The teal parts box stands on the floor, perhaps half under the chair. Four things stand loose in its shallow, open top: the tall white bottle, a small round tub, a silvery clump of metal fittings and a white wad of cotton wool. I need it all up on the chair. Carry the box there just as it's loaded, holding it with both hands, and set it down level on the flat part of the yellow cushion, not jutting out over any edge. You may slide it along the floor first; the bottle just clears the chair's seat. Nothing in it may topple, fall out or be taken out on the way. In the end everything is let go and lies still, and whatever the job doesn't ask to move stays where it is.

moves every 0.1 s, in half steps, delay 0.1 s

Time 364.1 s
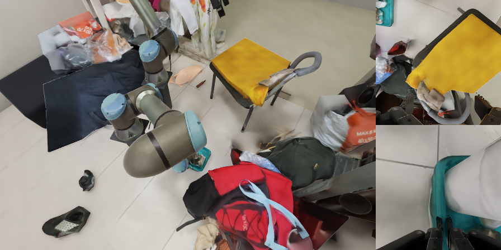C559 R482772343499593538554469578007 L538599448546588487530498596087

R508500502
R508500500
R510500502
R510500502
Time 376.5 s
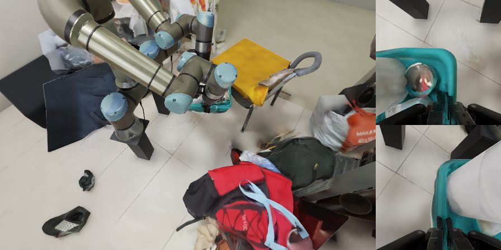C559 R514672384482593532510469595006 L510673421493595470510531595007

R547436576500474500494 L515436569500474500493
R547436574500478500494 L522434567500478500493
R553438570500482500494 L532434563500484500493
R555436568500486500494 L538434561500486500493
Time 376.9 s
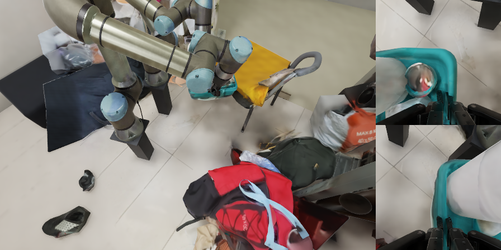C559 R523659399477593529494469595006 L513660434498595469494531595007

R560436564500490500494 L546434560500490500493
R560434562500492500494 L550434558500492500493
R556442554 L548440552500494500493
R550448548500496500494 L542446546
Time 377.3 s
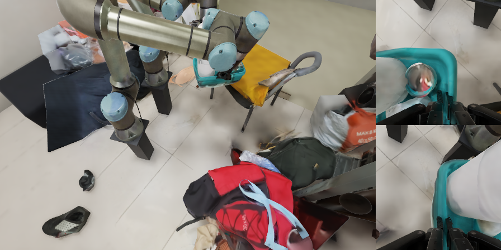C559 R532649409475593528489469594006 L520650444500595469489531595007

R537464535 L531462533500496500493
R531472527 L525472527
R521484521500498500494 L519482521
R523484521 L521484521
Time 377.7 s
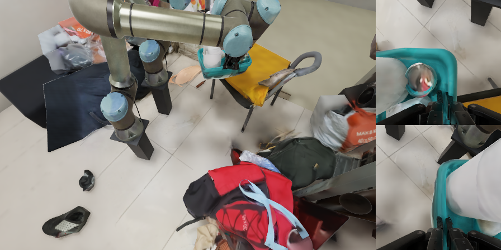C559 R539642415475593527488469594006 L526643450501595469487531594007

R523488521 L519486521
R523488521500498500494 L521488521500498500493
R523492521 L519492521
R525494521 L521494521
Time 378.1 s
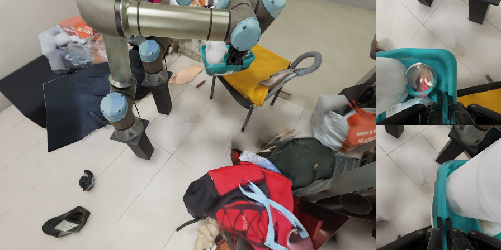C559 R543640419474593527486469594006 L530641454501595469486531594007

R525498523500498500494 L521496523500498500493
R525498523 L521498523
R525502523 L521500523500496500493
R525504521498498500494 L521502523
